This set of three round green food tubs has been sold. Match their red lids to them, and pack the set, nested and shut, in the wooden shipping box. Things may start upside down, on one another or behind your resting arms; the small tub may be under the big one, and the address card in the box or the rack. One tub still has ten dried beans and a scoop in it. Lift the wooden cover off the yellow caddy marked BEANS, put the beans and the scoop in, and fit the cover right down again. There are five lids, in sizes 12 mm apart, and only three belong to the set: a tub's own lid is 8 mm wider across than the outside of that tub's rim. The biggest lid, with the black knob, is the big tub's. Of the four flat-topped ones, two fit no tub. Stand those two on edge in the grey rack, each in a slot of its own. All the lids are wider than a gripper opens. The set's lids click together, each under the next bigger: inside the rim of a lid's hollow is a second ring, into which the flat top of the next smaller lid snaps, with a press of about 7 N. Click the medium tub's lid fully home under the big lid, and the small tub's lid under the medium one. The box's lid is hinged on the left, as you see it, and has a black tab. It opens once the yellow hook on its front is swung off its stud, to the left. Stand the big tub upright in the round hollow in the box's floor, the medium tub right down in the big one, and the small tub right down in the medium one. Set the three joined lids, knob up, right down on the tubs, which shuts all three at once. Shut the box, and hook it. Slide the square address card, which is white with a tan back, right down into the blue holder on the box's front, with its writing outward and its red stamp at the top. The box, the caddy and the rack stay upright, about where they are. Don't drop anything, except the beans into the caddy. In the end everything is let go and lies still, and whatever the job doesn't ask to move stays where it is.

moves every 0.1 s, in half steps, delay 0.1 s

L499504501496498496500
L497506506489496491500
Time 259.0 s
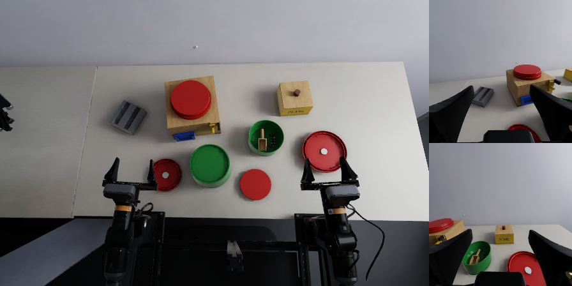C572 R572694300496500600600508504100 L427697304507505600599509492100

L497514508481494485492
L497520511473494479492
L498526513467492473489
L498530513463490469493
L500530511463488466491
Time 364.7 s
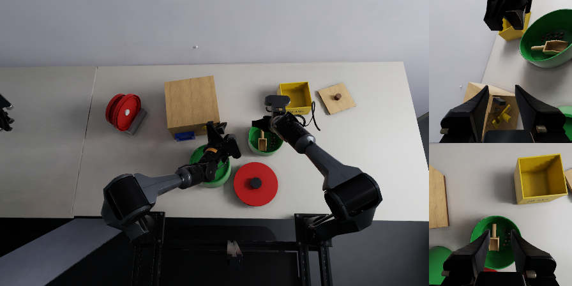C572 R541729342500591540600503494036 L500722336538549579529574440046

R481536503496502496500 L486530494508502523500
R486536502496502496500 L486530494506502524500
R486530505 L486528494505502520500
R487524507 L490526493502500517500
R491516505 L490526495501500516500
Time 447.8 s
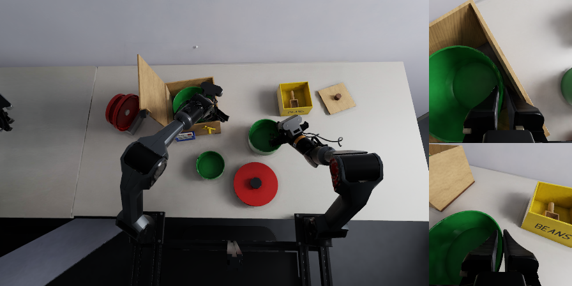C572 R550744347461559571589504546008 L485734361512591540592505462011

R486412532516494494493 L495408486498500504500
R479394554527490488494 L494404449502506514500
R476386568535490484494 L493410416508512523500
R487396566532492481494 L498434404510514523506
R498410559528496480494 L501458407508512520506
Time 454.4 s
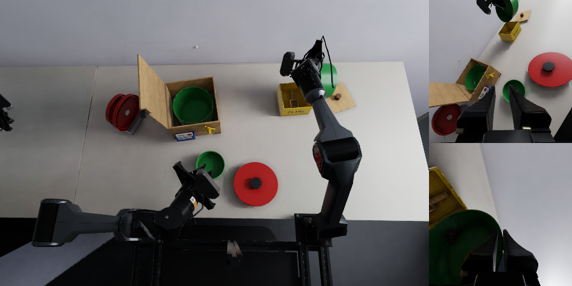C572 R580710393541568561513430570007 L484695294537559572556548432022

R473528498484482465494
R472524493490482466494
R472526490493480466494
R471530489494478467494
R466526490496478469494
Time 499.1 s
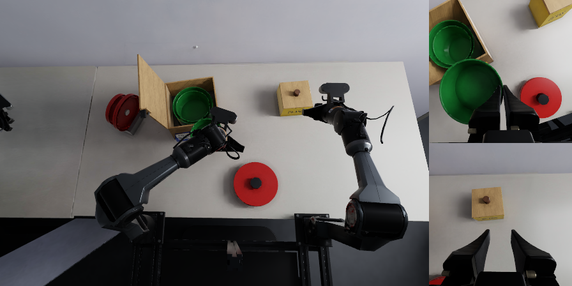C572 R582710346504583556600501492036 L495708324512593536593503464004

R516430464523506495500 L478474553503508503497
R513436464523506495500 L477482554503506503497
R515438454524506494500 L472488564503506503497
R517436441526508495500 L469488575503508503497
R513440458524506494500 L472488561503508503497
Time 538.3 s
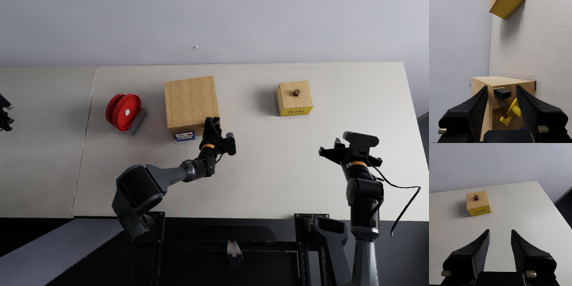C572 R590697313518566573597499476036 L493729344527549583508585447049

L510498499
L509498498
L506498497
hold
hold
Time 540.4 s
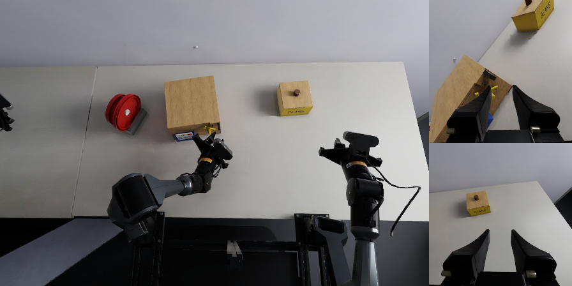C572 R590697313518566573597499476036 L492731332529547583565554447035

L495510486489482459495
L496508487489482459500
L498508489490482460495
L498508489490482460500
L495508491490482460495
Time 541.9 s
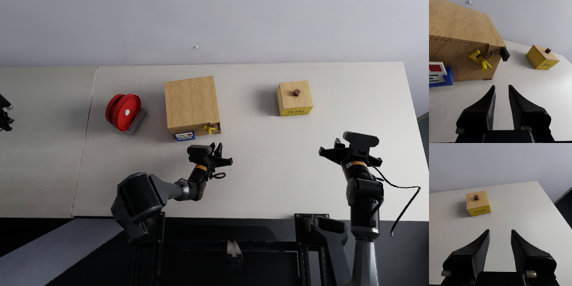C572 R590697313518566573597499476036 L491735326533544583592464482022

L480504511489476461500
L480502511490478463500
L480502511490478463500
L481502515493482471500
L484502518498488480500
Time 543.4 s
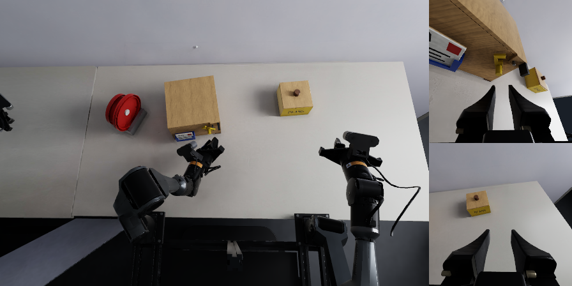C572 R590697313518566573597499476036 L487736331532542585572431508022

hold
hold
hold
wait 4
L495502513
L492502524501498501500
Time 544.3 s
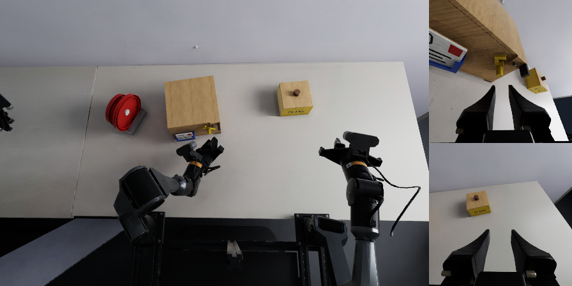C572 R590697313518566573597499476036 L486736331531542585572431507022

L493502534
L497498538
L501496534
L502498528
L505502517
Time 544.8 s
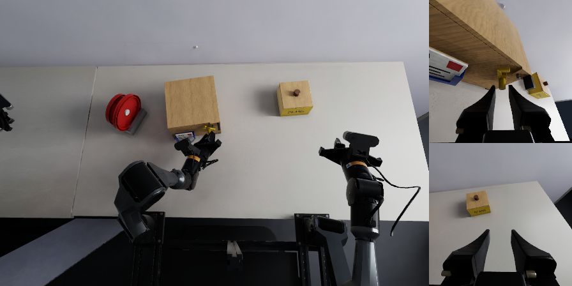C572 R590697313518566573597499476036 L484736338530540587572431507022

L505502509
L510500505497502503500
L511496503497500506500
L514494503497500511500
L511492503496500517500
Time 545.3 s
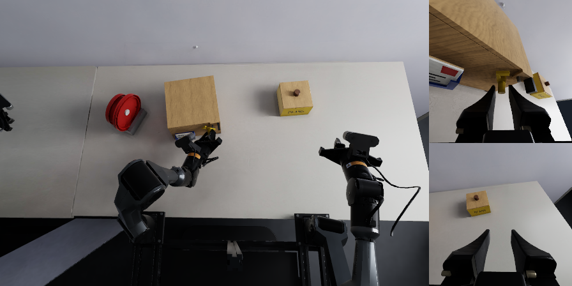C572 R590697313518566573597499476036 L484736339529542586575434508022

L511490500496500522500
L511490500496500525500
L513490499495500527500
L513490499493500528500
L511490498493500528500
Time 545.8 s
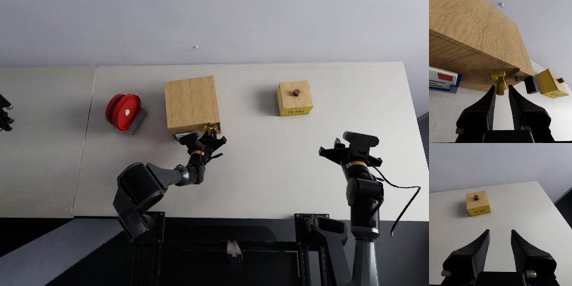C572 R590697313518566573597499476036 L485736340520548585585448509022

L513490496495500527500
L514490498495500527500
L514490498495502527500
L517492498495502527500
L519494497495502530500
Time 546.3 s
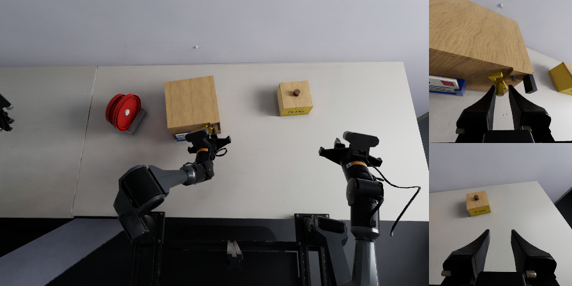C572 R590697313518566573597499476036 L485736340508554584594468512022

L519496497495502530500
L519496497495502530500
L519498497495504527500
L519498497495504527500
L519498497496504520500
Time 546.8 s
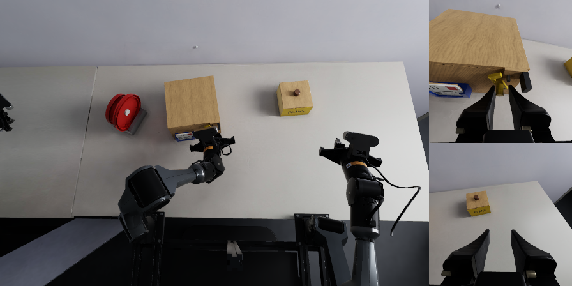C572 R590697313518566573597499476036 L486735340495556582599491513022

L519498497496504517500
L519498497498504507500
L519498497
L519498497
L519498497
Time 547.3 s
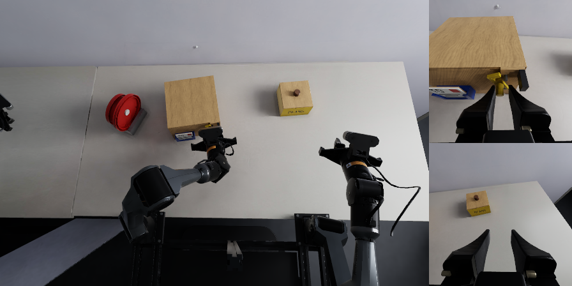C572 R590697313518566573597499476036 L486735340489557582599502512022

L519498497
L519498497
L516500496
L510502496
L506502497
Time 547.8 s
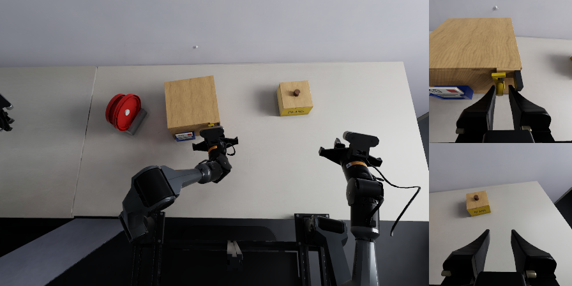C572 R590697313518566573597499476036 L487735340490556582599501512022

L503502497
hold
hold
hold
R500500500500500500540 L495502494
R500500500500500500540 L488502487
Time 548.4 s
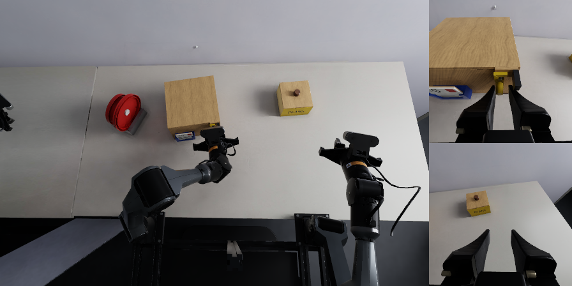C572 R590697313518566573597499476044 L488735340491556582599500511022

R500500500500500500540 L488502490
R500500500500500500529 L489498494
R500500500500500500516 L492490483
L494488467
L506470462503504492506
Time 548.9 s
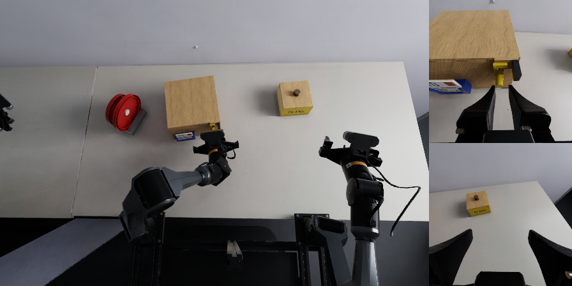C572 R590697313518566573597499476099 L489737336493559581600500509022

L511454465505508482506
L509430489507512472515
L511418506507516466512
L502410523508518465517
L489408532508516468512
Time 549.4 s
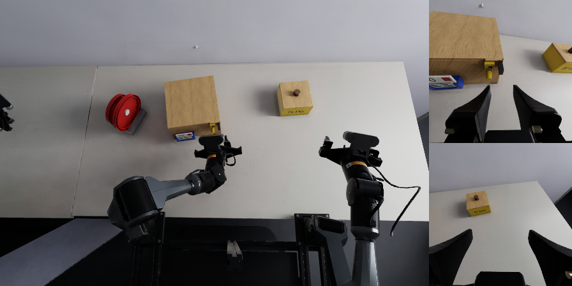C572 R590697313518566573597499476099 L494727331511558581599483498042

L482426530508510476506
L470430530509510481513
L460428534511510482512
L452422536512510481506
L463444528509506486500
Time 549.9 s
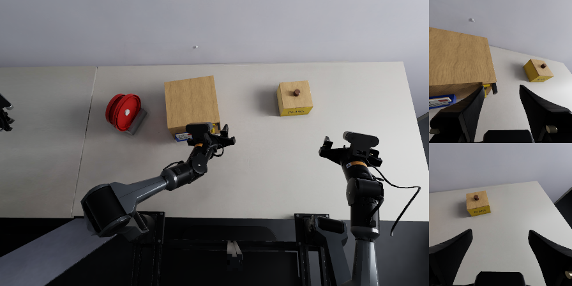C572 R590697313518566573597499476099 L491712336530551581593466487062

L454450521509504492512
L440448520509504495512
L428438523512506495506
L446454518510502496500
L440462509507500502512
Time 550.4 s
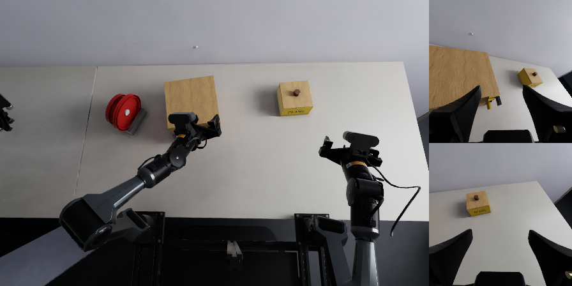C572 R590697313518566573597499476099 L482700341539544581589460479074

L426464506507500505512
L411460503507500507506
L433472504507498505500
L432480497505496509512
L421484491504494510512
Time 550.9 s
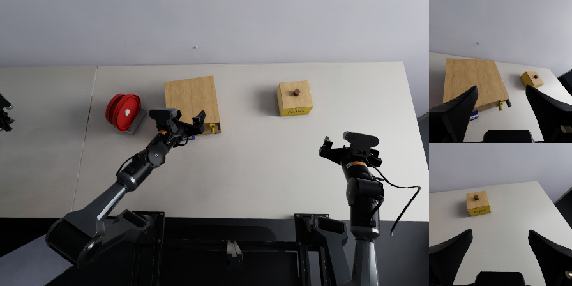C572 R590697313518566573597499476099 L471694341540543581590462476092

L404482488502492514506
L431484493502494511500
L431490487501492513500
L421494483499488514500
L406496478498484518500
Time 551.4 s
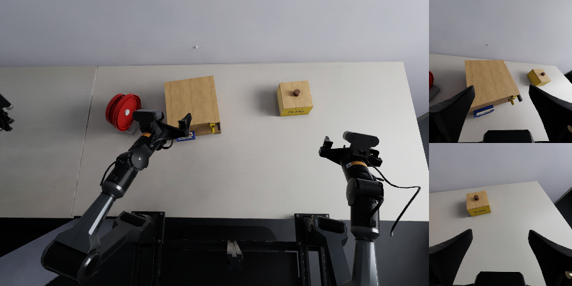C572 R590697313518566573597499476099 L458692338535547581592469478098

L403500472496482520500
L404502469495482518500
L405504468495480518500
L436502478498486513500
L436502475498486515500
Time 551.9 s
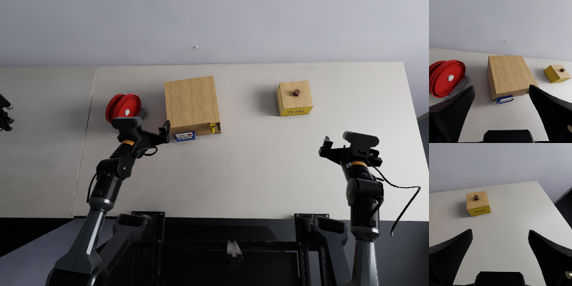C572 R590697313518566573597499476099 L441693332521555581597480488098

L428504469495482515500
L417506463494478517500
L437504473497482511500
L442504472497482511500
L440504471497482511500
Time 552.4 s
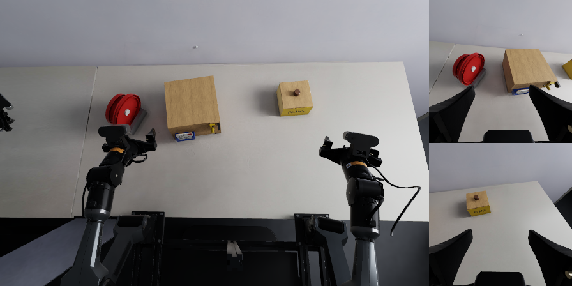C572 R590697313518566573597499476099 L428695325507561579599490499098

L438504468497480514500
L446504471498482513500
L460500480500486508500
L465498483500488506500
L469498485501488504500
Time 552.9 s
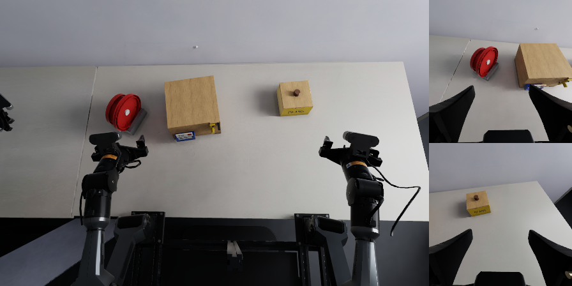C572 R590697313518566573597499476099 L419696320496565576600497508098

L472498488503490506500
L475496488503492506500
L476496489503492506500
L476498489501492504500
L476498489501492504500
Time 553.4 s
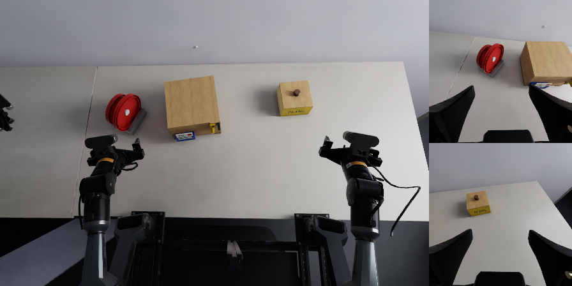C572 R590697313518566573597499476099 L416697317491566574599499513098

L479498492503492506500
L485496495504494504500
L489496500504496504500
L492494500
L493494501
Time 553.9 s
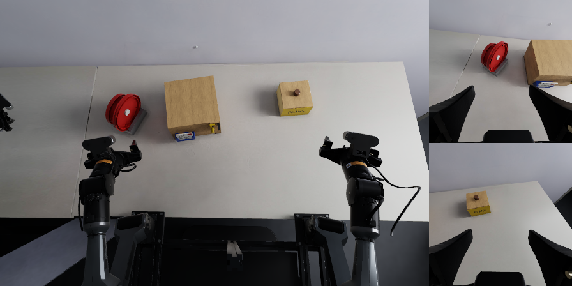C572 R590697313518566573597499476099 L413697316487567573599502516098

L493494501
L496496501
L497496503
L497496503
L498494504
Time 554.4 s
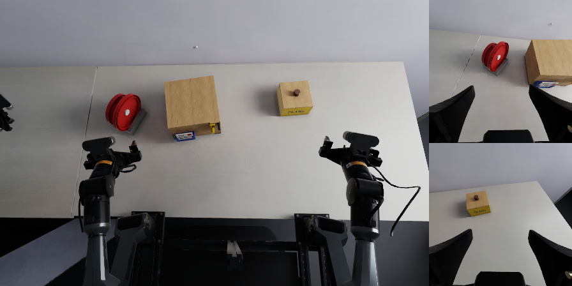C572 R590697313518566573597499476099 L413697315487566574599502516098

L498496504
hold
hold
hold
hold
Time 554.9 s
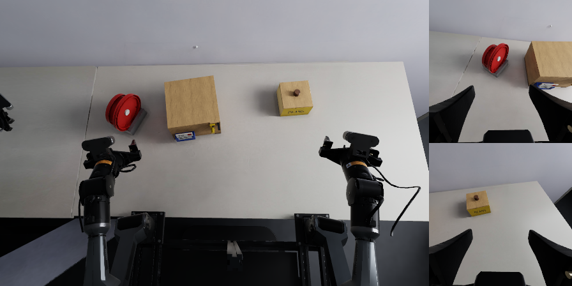C572 R590697313518566573597499476099 L413696316487565574599502516098

hold
hold
hold
hold
hold
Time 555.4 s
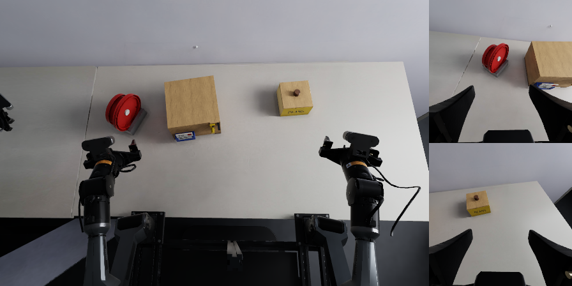C572 R590697313518566573597499476099 L413696316486565574599502516098

hold
hold
hold
hold
hold
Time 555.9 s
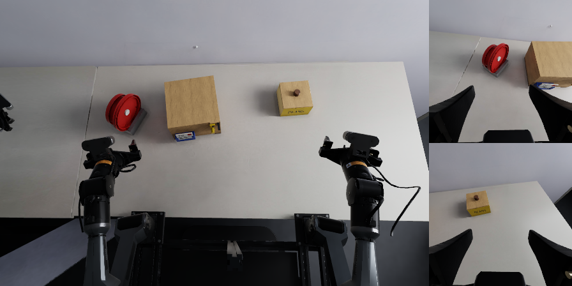C572 R590697313518566573597499476099 L413696316486565574599502516098

done
